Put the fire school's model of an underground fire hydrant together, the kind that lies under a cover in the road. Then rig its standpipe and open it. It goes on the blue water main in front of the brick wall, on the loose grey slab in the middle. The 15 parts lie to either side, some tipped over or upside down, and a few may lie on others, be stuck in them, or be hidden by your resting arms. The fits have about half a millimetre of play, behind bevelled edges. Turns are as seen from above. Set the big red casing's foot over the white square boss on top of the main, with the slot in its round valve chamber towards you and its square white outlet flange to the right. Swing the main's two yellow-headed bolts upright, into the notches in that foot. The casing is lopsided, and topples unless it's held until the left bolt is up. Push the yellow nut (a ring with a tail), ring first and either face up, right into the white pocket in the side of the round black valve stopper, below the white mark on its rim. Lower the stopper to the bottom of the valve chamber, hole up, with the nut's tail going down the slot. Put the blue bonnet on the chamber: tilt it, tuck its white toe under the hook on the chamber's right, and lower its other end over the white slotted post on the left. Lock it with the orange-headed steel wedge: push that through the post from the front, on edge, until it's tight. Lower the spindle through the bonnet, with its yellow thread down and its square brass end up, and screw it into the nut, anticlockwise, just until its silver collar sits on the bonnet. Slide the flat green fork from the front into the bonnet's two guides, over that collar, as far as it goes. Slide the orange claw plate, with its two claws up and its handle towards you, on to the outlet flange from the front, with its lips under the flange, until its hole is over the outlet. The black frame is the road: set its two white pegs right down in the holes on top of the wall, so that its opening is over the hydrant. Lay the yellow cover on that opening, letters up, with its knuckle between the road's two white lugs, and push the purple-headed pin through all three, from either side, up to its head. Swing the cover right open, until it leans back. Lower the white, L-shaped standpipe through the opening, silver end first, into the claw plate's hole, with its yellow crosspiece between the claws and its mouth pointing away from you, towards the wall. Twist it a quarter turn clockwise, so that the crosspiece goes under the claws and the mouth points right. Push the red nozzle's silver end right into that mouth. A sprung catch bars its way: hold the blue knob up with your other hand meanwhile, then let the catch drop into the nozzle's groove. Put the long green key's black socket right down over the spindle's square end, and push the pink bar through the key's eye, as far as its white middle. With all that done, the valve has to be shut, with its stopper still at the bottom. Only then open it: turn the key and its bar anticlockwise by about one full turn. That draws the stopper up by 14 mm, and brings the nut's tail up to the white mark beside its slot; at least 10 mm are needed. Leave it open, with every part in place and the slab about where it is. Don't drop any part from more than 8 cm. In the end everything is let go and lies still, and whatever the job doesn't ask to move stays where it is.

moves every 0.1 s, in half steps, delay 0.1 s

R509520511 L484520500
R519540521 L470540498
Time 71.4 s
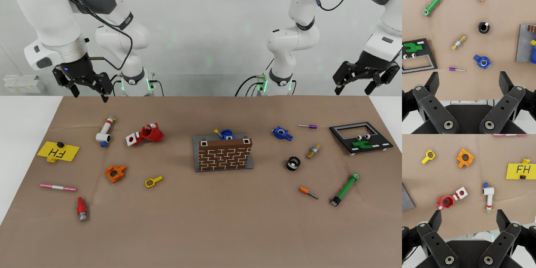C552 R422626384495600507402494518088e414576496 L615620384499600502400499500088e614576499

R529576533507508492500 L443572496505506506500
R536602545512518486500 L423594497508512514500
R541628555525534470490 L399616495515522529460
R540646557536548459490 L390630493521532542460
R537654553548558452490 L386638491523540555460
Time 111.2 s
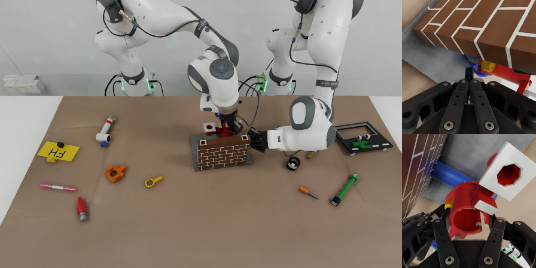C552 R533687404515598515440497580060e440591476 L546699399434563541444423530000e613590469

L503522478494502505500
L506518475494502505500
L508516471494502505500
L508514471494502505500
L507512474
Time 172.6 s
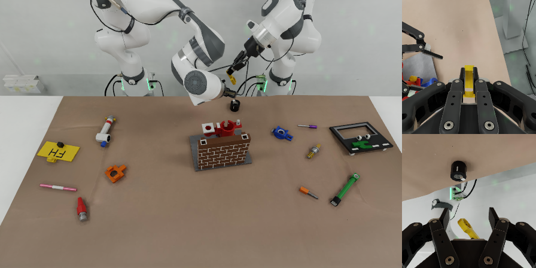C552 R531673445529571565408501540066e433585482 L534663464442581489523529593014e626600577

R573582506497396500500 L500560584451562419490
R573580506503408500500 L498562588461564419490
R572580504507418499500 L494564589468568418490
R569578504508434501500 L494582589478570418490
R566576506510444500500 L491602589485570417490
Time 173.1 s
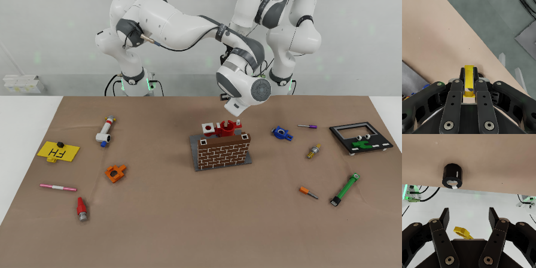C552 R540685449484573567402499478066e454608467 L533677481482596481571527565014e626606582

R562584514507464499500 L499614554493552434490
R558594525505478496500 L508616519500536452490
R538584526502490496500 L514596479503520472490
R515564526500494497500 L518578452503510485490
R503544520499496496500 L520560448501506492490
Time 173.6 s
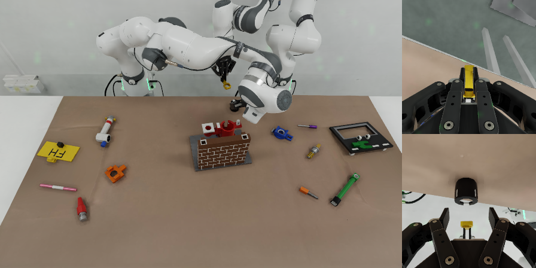C552 R548698454471570565408499461066e469630466 L534697489508597477591502541014e618600578

R496536524498494497500 L521550455499504493490
R493526523499494498500 L515532473498502494490
R493518521499494498500 L509516485
R495514517 L505506491e496490488
R496512514 L504500492e501492492
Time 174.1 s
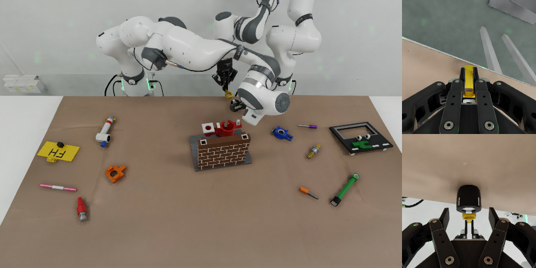C552 R548702455472570565408500461066e468629466 L536705483509597479592500540014e610595573

R497514512 L505500493496502495490
R497514512 L505500493496502495490
R496514511 L505502496
R496510508
R497504505
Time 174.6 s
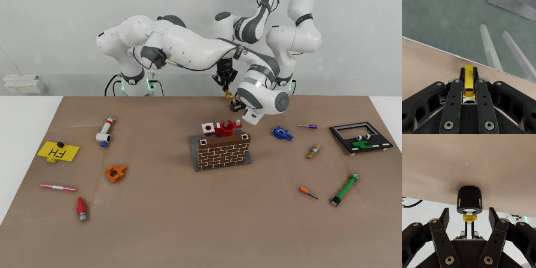C552 R548703456471571565409500459066e468628466 L536705482510597478592499538014e610594572

hold
hold
hold
hold
hold
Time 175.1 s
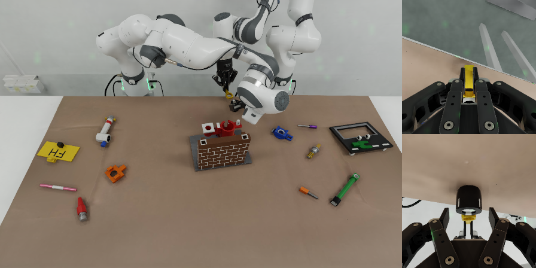C552 R548703457471571564409500458066e467627466 L537705482511597478592499539014e610593571

hold
hold
R498510507500500500512
R494518515501500502512
R490526523501500502512
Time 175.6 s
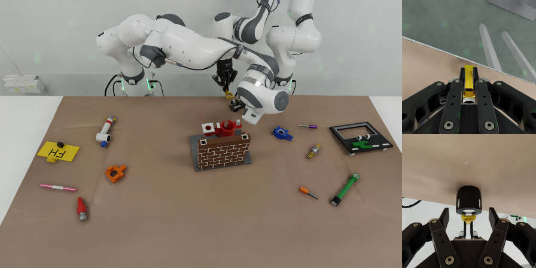C552 R548704457471571564409500458072e467626466 L536705482511597478592499539014e610593571

R485526527
R484522528
R484518525
R483514524
R485514522
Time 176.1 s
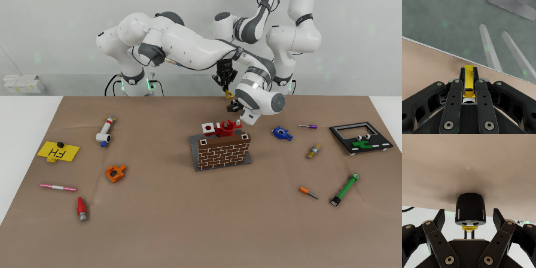C552 R546710461470571564409500458079e466624466 L536705483511597478592499539014e610593571

R488508517
R492502512
R497496505
R498494501
R500494500
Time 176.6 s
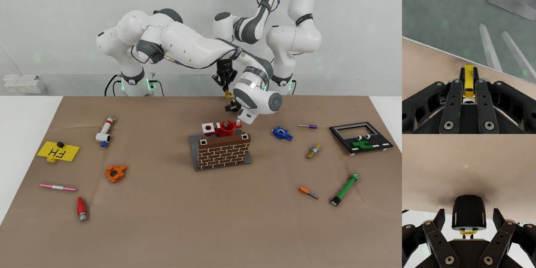C552 R545712464469571564410499457079e465622466 L536705483511597478592499539014e610593571

R501494502
R501496502502502499460
R502496503503502498460
R504496505503502498460
R504496505503502500460
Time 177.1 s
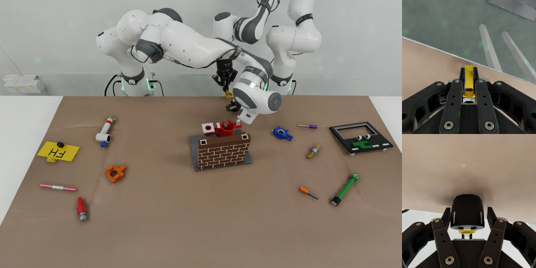C552 R544712463470571564409500458055e465621466 L536705483511597478592499539014e610593571

R504498505503502500460
R502498503503502500460
R502498503503502500460
hold
hold
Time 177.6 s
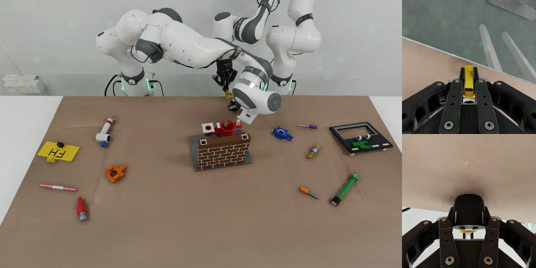C552 R545711464471570565409501458047e464621466 L536705483511597478592499539014e610593571

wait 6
R500504500 L502500493
R500508500 L504500489
R500508500 L506502485498498501490
R501508502 L505502481
R501506502 L505504478497498500490
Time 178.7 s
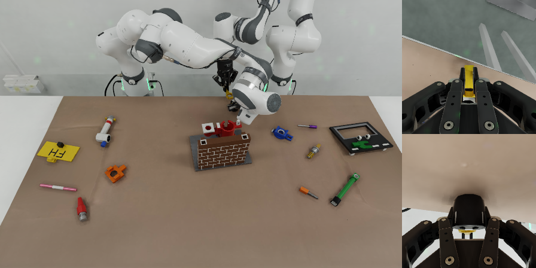C552 R544711464471570565409501459047e464621466 L537705482511597478592499540014e610593571

R501506502 L504504476
R501506502 L502502480
R501506502 L499502483
R501506502 L499502486
R501506502 L497502487
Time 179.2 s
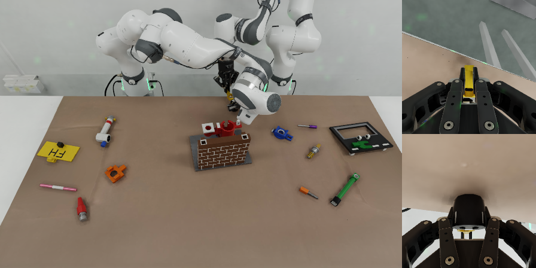C552 R544711464471570565409501459047e464621466 L538705480511597477591499541014e610593571

R501506502 L497502487
R501506502 L497502487
R501506502 L497502490
R501506502 L495504494
R501506502 L494504499
R501506502 L494502502
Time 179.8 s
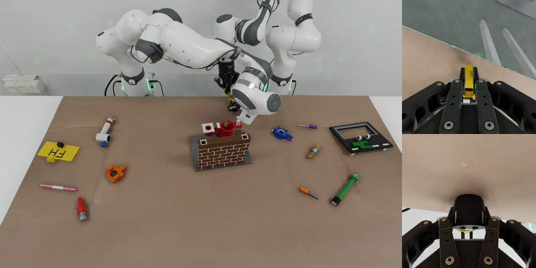C552 R544712464471570565409501459047e464621466 L539705478512596476591500542014e609593571

R501506502 L492500503
R501506502 L492500503
R501506502 L494500505
R501506502 L495502504
R501506502 L498502504
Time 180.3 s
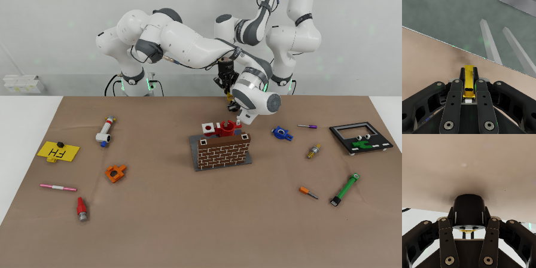C552 R544712464471570565409501459047e464621466 L538705478511596476591500541014e608593571

R501506502 L499502506
R501506502 L501502504
R501506502
R501506502
R501506502
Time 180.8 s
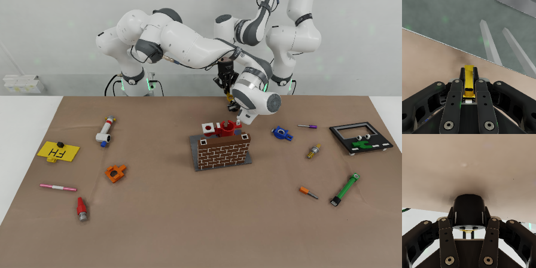C552 R544712464471570565409501459047e464621466 L538706479511596476591499540014e608593571

R501506502
R501506502
R501506502 L500500497498498501490
R501506502 L501500494
R501506502 L501500492
R501506502 L504500489
R501506502 L504502489
R501506502 L503504490
R501506502 L503504490
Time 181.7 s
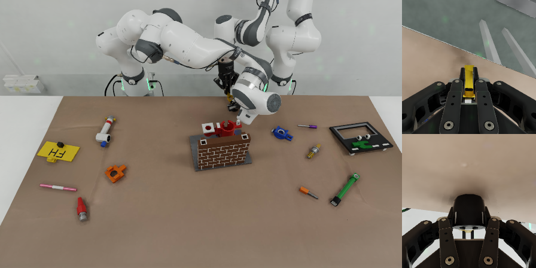C552 R544712464471570565409501459047e464621466 L538706478512596477591499541014e608593570

R501506502 L503504490e495506507
R501506502 L501500489e496508508
R501506502 L501496489
R501506502 L501496489
R501506502 L501496489
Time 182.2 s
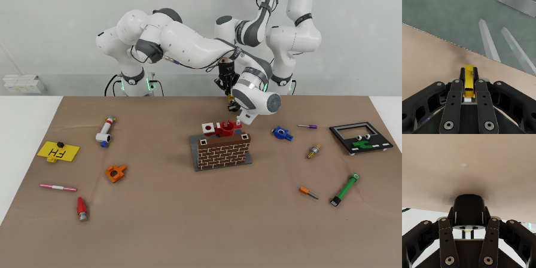C552 R544712464471570565409501459047e464621466 L539706477512597477591498541014e607593570

R501506502 L501500489
R501506502 L503502488
R501506502 L503500485
R501506502 L503500485
R501506502 L504500482
R501506502 L505500481
R501506502 L505500481e492512512
R501506502 L505500481e492512512
R501506502 L500500500500500500490
R501506502
R501506502
R501506502
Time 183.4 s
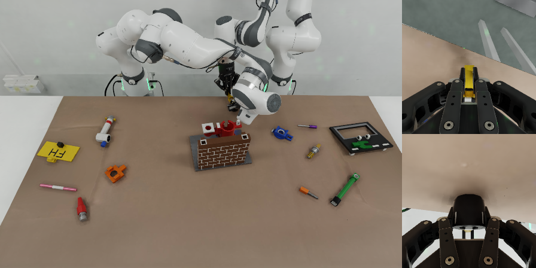C552 R544712464471570565409501459047e464621466 L539706477512597478591498541014e606593570

R501506502
R501506502 Le503500500
R501506502 Le504500499
R501506502
R501506502
R501506502 L501498492497500502490
R501506502 L499496486492500503490
R501506502 L499496483492498503490
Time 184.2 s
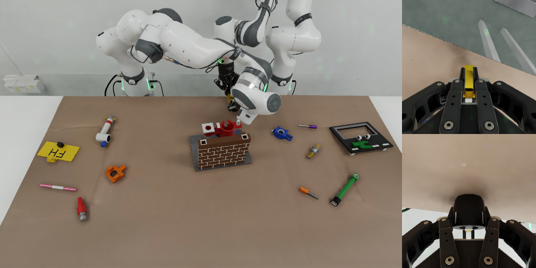C552 R544712464471570565409501459047e464621466 L539706477512597478591498541014e606593570

R501506502 L502496480494494502490
R501506502 L509498480494494502490
R501506502 L516500482494496502490
R501506502 L519500482494496502490
R501506502 L521504481494498502490
R501506502 L523506477494502502490
R501506502 L519506472494504502490
R501506502 L514506466494506502490e492498496
R501506502 L514504463494506502490e490500497
R502506503 L516502462494504502490
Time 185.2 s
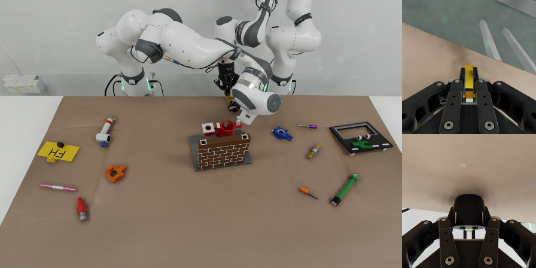C552 R544712463471570565409500459047e464621466 L539706476511597477592499540014e606593570

R502506503 L523498461493500501490
R502506503 L530496461493496501490
R501506504 L530496461493494501490
R501506504 L532494457493492501490
R502506506 L526496452492494499490
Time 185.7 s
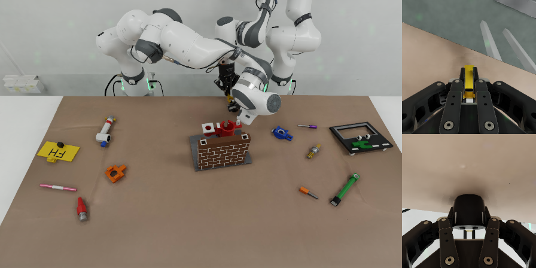C552 R544712463471570565409500459047e464621466 L538706476510597478592499540014e605593570

R502506506 L521498445492496499490
R501506507 L520498448492498499490
R499506511 L521500450492502499490
R498506514 L523502451493506498490
R497506515 L530504454493506498490
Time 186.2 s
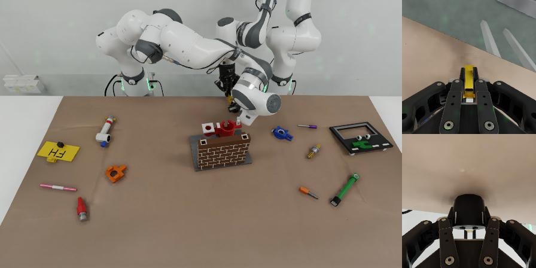C552 R545712462472571565408501460047e464621466 L539706474510597478591500541014e604593570

R496506518 L538504455492506499490e494502502
R496506518 L539506456492506499490e495504504
R496506518 L540504453492504499490
R496504518 L540500451492500499490
R496506518 L525496455493496498490
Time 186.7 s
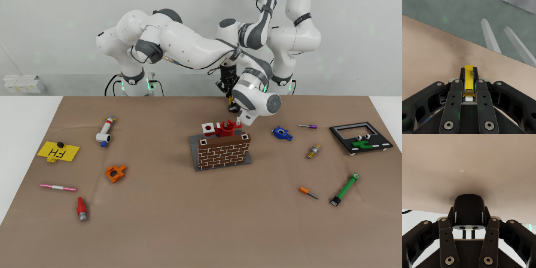C552 R545712462472571565408501460047e464621466 L541707472510597477592500539014e604593570

R497506515 L515494460494494499490
R497506515 L507492464496494498490
R496506514 L512494470
R497506512 L513496477496502498490
R496506511 L514496476
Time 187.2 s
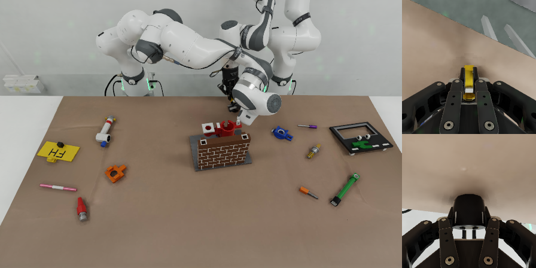C552 R545712462472571565409501460047e465622466 L542706468510597477591500542014e601593569

R496506511 L515496473e490504503
R497506510 L514496476e491504502
R499506508 L513496477
R499506508 L513496477
R499506508 L513496477
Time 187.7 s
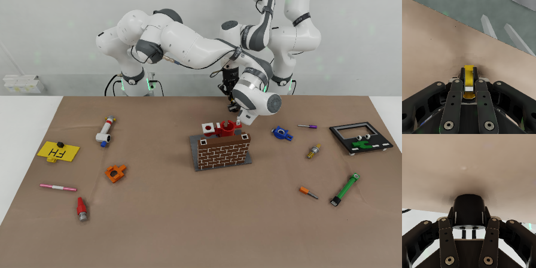C552 R545712463471570565409500459047e465622466 L542707468510597477591500541014e601593569

R499506508 L513496477
R499506508 L513496477
R499506508 L513496477
R499506508 L513496477
R499506508 L513496477
R499506508 L513496477
R499502506 L507498489497500500490
R498498501 L500500500498500501490
R498498501500500500519
R498498501500500500519
R498498501500500500519
R498498501500500500513
R499492498
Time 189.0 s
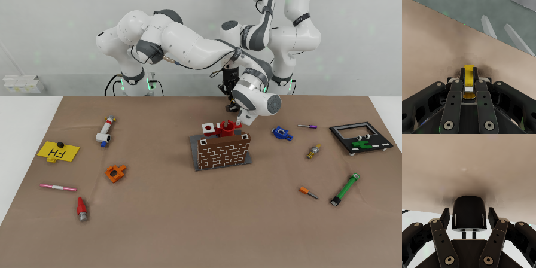C552 R545713463471570565409500459066e465622466 L542707468510597477591500541014e601593569

R500488497
R501488494
R501488494
R499490493
R498492494
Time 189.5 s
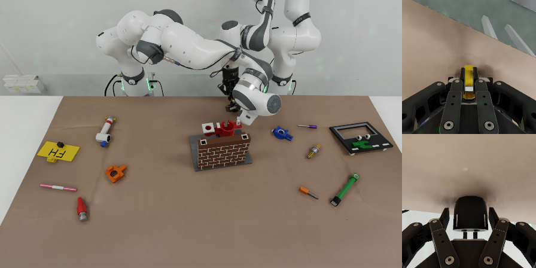C552 R545712464471570565409500459066e465622466 L542707468510597477591500541014e601593569

R498496497
R503482485
R510470471
R518450452 L501486502
R526438436 L501474504
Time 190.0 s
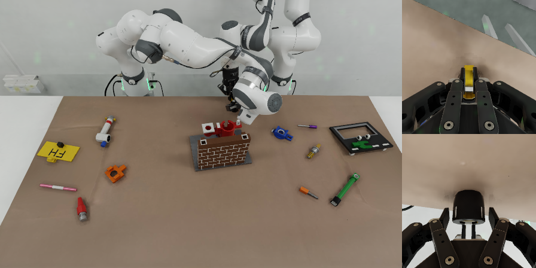C552 R545708461471570565409501459066e464621466 L542707468510597476591501541014e601594570

R497428416495504504500 L499452508
R466426402491508505500 L499432511
R420432402482512509500 L497440510
R381434408476516511500 L498454507
R350434420468520515500 L501470502
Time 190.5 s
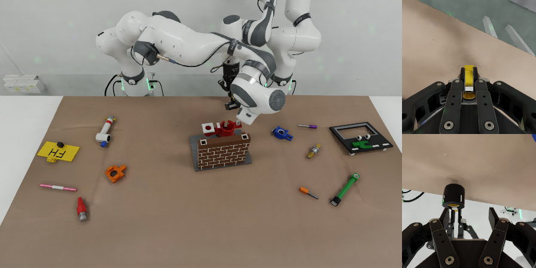C552 R540692446475572565407500464066e461620465 L542701469508597476591502541014e605596573

R329436436464524519500 L502480499
R317442449459528519500 L502484499
R310448457458530521500 L502486499
R307454459456534519500 L502486499
R308458461455536518500 L500490497e491502502
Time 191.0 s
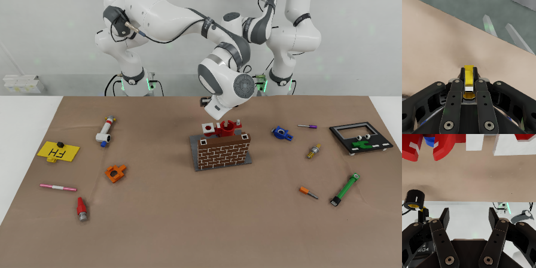C552 R513678432480581555402487483066e442596471 L542699469508597476591502540014e606597575

R310460459454538516500 L499494498e491504505
R312460460454540513500
R314458458456542512500 L502500496
R317456459456544509500 L503500495
R318454458458544508500 L503502495
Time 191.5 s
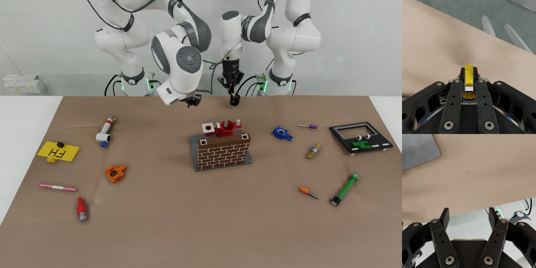C552 R480669422486591539403479513066e426579492 L542698470509597477592501540014e606597575

R321452458458544505500 L503502495
R323450457460542504500
R324450455461542503500
R326450454464540503500
R328450453467540500500
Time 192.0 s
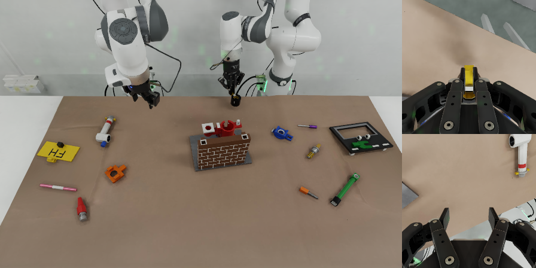C552 R447659413493598521412484545066e416573511 L542698469510597476591500541014e605598575

R329448452469536499500 Le492508506
R329448452472534500500 Le492508506
R343450453477526500500
R357454458482520499500 L496500501
R382460461486510501500 L495500504
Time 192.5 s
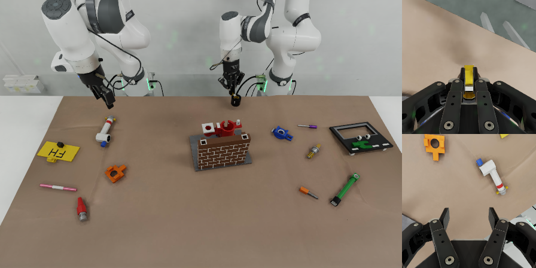C552 R416651405499600506426495567066e413572520 L543698469511596475591500541014e605598576

R401460461490504503500 L495502504
R422462462492500503500 L495502504
R433466464495496504500
R452476469497496505500
R466486473499494506500
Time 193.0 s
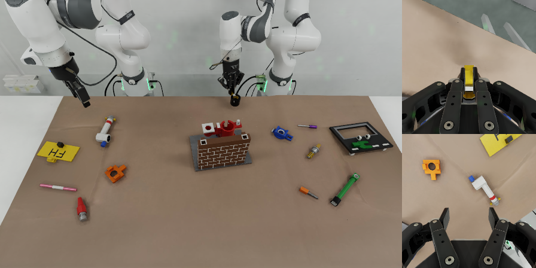C552 R401645402501600500430501572066e411572521 L542698469510597476591501541014e605599576

R477490477502494506500
R479492481502494506500
R479492481502494506500
R481490482502494506500
R485492484501496504500
